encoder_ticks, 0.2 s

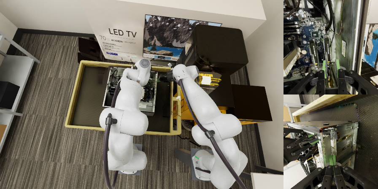R joints 48 39 -30 -97 83 121 -25, 619 111 149, 2 74 -67, -3 -67 -74, 0. L joints 3 24 -11 -113 10 148 -100, 659 232 130, 20 1 -98, 98 -4 19, 26. Camera 146 218 1218, 30 2 -95, 7 -100 0
2595,2497,1707,949,2990,3421,1765,0,2087,2324,1928,760,2164,3732,905,26

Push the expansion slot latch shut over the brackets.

2592,2519,1715,978,2999,3433,1770,0,2090,2312,1924,744,2150,3735,912,26
